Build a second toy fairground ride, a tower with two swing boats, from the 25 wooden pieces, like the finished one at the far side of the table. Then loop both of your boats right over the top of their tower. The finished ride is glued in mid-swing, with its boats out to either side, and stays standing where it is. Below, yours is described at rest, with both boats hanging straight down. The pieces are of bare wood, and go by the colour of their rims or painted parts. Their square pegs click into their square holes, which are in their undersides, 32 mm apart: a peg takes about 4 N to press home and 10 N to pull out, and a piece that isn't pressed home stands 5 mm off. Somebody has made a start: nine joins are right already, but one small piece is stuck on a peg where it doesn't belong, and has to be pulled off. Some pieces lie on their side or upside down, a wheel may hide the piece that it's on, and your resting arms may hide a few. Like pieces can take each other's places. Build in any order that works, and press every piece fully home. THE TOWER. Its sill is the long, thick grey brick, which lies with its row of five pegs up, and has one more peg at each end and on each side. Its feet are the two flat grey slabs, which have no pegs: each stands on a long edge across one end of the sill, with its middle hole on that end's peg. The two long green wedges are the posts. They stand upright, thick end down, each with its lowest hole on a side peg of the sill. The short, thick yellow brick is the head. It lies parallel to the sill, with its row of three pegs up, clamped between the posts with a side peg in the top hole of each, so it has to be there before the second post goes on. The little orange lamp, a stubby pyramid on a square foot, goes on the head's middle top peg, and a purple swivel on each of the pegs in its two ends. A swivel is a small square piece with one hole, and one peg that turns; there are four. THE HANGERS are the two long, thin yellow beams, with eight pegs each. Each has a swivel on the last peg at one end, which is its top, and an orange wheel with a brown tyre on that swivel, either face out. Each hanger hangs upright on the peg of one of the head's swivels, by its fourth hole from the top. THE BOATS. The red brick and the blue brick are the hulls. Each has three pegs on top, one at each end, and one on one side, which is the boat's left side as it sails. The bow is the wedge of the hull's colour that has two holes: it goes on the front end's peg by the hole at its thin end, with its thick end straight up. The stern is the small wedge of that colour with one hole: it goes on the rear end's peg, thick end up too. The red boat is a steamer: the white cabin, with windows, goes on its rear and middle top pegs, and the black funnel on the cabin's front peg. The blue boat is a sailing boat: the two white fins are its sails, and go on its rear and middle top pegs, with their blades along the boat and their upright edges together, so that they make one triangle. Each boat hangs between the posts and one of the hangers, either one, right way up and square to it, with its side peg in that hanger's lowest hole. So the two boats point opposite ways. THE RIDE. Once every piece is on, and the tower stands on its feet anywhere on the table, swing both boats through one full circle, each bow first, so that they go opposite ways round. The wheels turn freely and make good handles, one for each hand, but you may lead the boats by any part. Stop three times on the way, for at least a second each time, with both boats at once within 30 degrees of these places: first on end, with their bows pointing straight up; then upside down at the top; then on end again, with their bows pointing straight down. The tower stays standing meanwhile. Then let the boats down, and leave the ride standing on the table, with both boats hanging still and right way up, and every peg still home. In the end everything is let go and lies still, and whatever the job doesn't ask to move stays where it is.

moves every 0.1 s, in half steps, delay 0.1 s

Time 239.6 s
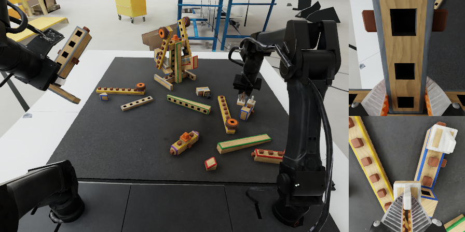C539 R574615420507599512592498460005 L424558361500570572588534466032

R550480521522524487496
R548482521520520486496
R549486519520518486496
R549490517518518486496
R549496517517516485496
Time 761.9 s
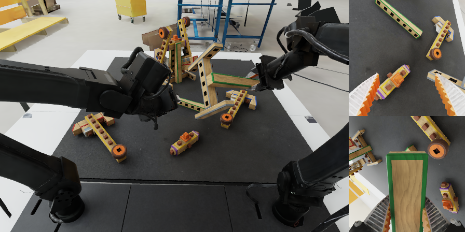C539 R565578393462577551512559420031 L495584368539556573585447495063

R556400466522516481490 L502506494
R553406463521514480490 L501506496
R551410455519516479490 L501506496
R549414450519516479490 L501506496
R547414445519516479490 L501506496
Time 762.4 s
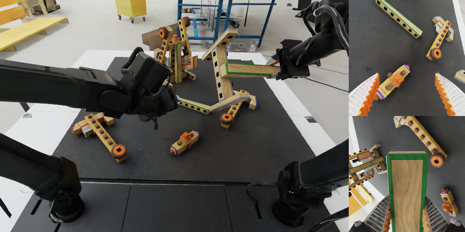C539 R575564386474576560511564424031 L495584368539556573585447495063

R535430458517512483490 L501506496
R532434455515512482490 L501506496
R531436448514514480490 L501504496
R537426437516518476490
R529432451517514479490
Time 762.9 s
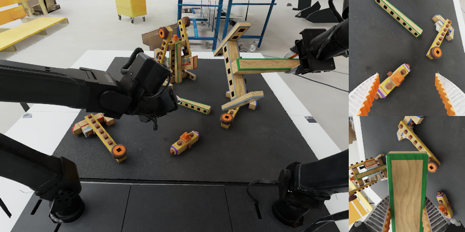C539 R581554376485576564512565425031 L495585367539557572585447495063

R525436445517514479490
R524444438514516480490
R528438427513518477490
R522442444514516480490
R515458467513510483490
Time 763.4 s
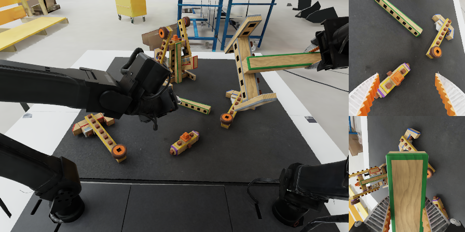C539 R585545364498573568512568427031 L495585367540557572585447495063

R511480489509506488490
R511484498510506491490
R514480503512506492490
R513480505512506492490 L491486484
R513482505511506494490 L485472466499502502500
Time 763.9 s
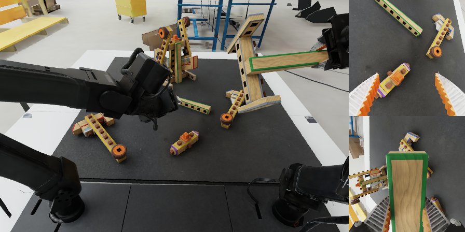C539 R584543360500573568514568428031 L495585367540557572585447495063

R513480505511506494490 L484472457498508512500
R513480505511506494490 L488478459498514523500
R511480504512506492490 L497496480498520533500
R511478504512506492490 L505508493498526538500
R510478506512506492490 L514524503496532544500
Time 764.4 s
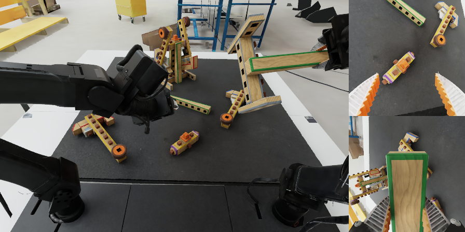C539 R585543360501573568513567427031 L493584360539564566589455491063

R512480507511506494490 L521534506494538545500
R513478505514506492490 L524536509492540542500
R510478506514506492490 L524536511494542538500
R510478506514504492490 L524538511491544535500
R510480508511504494490 L525540514491546535500
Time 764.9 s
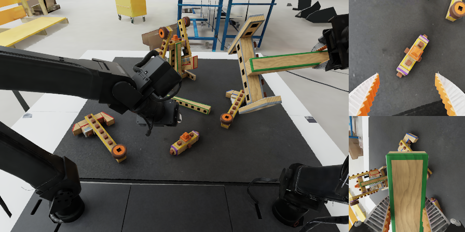C539 R585543360501574568513567427031 L495594360532578554594479474063

R512480509511504494490 L525540514488548532500
R510478506513504494490 L525542512486550531500
R509476505514504492490 L522546510484550530500
R509476505514504492490 L522550509483550528500
R508478507513504494490 L521554508482552525500
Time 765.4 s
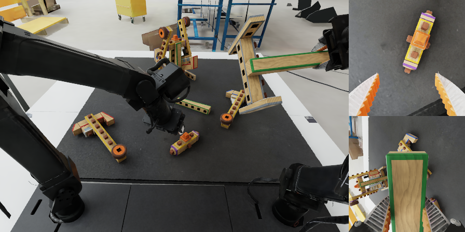C539 R585543360501574568514567427031 L497605363526589538588494452063

R510478508513504494490 L519556507481552523500
R508478507513504494490 L515536506486540514500
R508476507513504494490 L518530505490532509500
R508476507513504494490 L517526506494522504500
R508476507513504494490 L518530509494518504500
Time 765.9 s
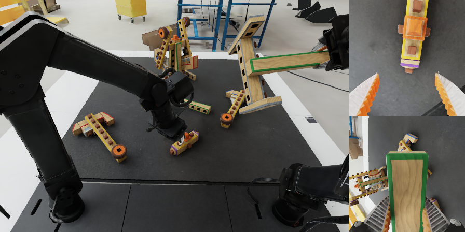C539 R585543360501574568514567427031 L499615363522595523575499434063

R509476505514504492490 L517528513495514502500
R508476507514504492490 L520522516498512499500
R508478507513504494490 L523516519500510496500
R510478508513504494490 L524514520501510496500
R510478508513506494490 L524514520501508496500
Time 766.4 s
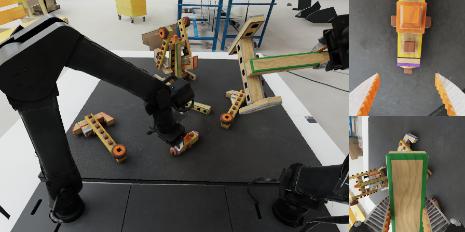C539 R585543360501574568514567427031 L498621362519597517571499430063

R509478510513504494490 L524514520501508496500
R509478510513504494490 L524512520502508494500
R510478508513504494490 L524504520502506494500
R509478510513504494490 L523500519502504494500
R509478510513504494490 L521500519502504494500
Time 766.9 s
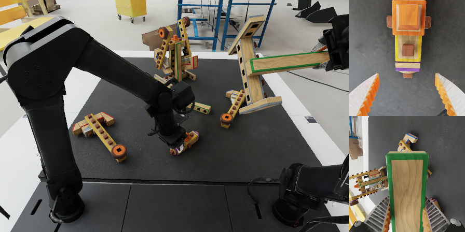C539 R585543360501574568514567427031 L499624362518597516570499428063

R509478510513504494490 L521498519502504494500
R509478510513504494490 L521498519502504494500
R509480510513504494490 L521498519502504494500
R509480510513504494490 L521498519504504495500
R508482507510504495490 L521498519504504495500
R508488507508504497490 L521498519504504495500
R508490507505504498490 L519498518504504495500
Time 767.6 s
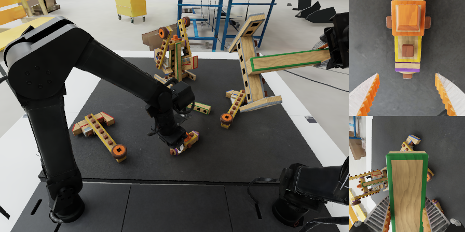C539 R585542360502572570515569429031 L499624362519597516569498428063

R508490507505504498490 L519498518502502494500
R508490507505504498490 L518498515
R508490507505504498490 L516496515
R508488507505504498490 L516496515
R506490507505504498490 L514496514
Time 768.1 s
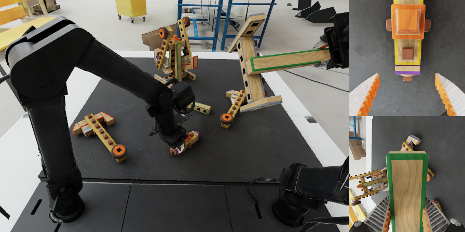C539 R585542360503572570515569429031 L499624363519597516569498428063

R505490504505504498490 L514496514
R505490504505504498490 L515498512
R505492504 L515498512
R503494503 L515498512
R501494503 L515498512
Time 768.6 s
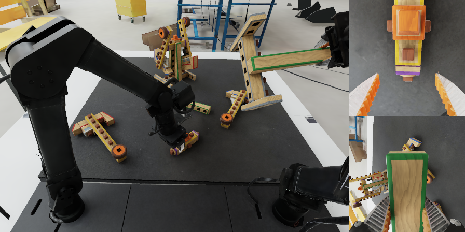C539 R586541360504571570514569429031 L499624363520597516569498428063

R501494503 L515496512
R501494503 L515496512
R501494503 L515496512
R501494503 L515498512
R501494503 L515498512
R501494503 L512498509
R501494503 L508498507
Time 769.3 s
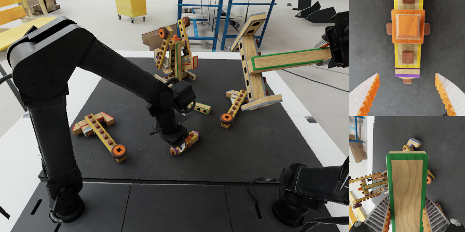C539 R586541360505571570514569429031 L500624364520597516569498428063

R499496502 L508498507
L508498507
L508498507
L508498507
L508498507
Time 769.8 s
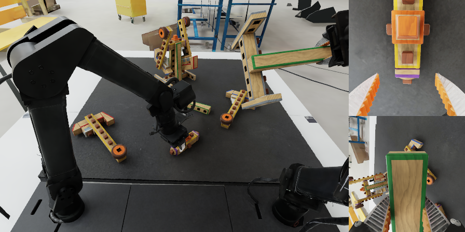C539 R587541361505570571514570430031 L500624364520597516569498428063

L507498505
hold
hold
hold
hold
L502504501500500500483
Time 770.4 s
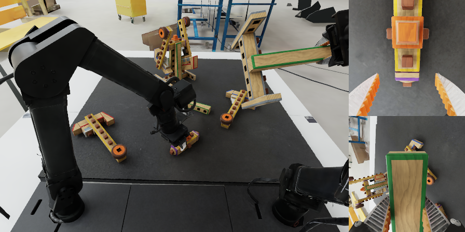C539 R586540361505570571514570430031 L501623365521596516569497427063

L501506503500500500483
L503510503501500498490
L503510503
L503510503
L499514502
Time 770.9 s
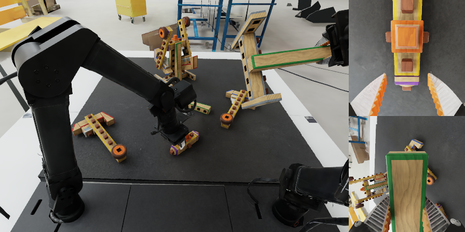C539 R586540361505570571514570430031 L502624365522596517569497427047

L496512499
L494510498
L495508496
L493508495
L493508495
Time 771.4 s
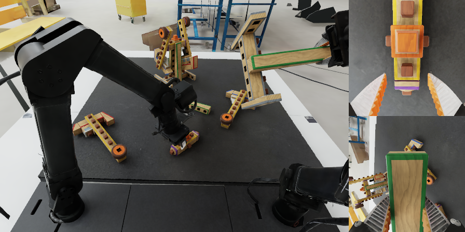C539 R586541361505570571514570430031 L503625366523596517569497427047

L491508495
L491508495
L491508495
L492508493
L492508493
L492508493
L492508493
L492508493
L492508493
L492508493
L493506495
L495504496
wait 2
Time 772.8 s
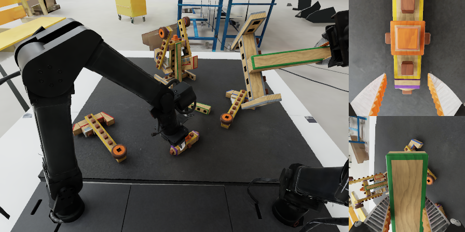C539 R586541361505570571514570430031 L502626366522596517569497427047

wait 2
L502508501
L503516503
L505526504
L507530505
L506526507
L508520507
L508516507
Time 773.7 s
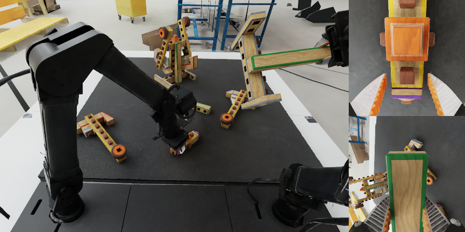C539 R586541361505570571514570430031 L502631366522596516569497427047

L506518507
L504516506
L505516504
L505512504
L503508503
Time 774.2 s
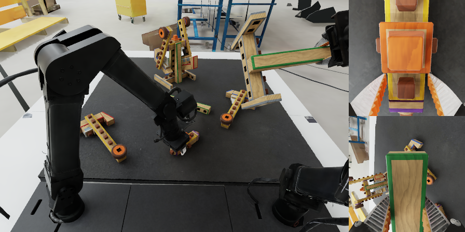C539 R586541361505570571514570430031 L503634367522596517569497427047

L501504503
hold
hold
hold
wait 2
L500502500500500500473
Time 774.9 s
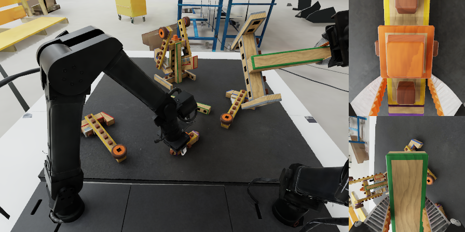C539 R586541361505570571514570430031 L504634367522596517569497427047

L500502500500500500473
L500500500500500500486
L500502500500500500489
L500502500500500500489
L500502500500500500489
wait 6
L500478500
L502458501
L501428503502496501490
L502398507506490500490
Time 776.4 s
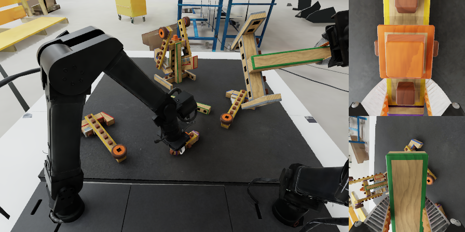C539 R586541361505570571514570430031 L503634367522596517569497427031

L503388508509490499490
L505378515518478498490
L495380518523466500490
L490386515527458502490
L490386515530454499490
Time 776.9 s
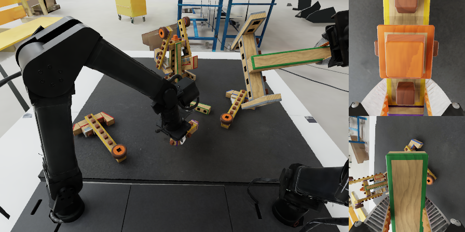C539 R586541361505570571514570430031 L503621368520595522575499434031

L488388519534452496490
L488388521536450495490
L488386521538450491490
L488382521539450487490
L484378520541452483490
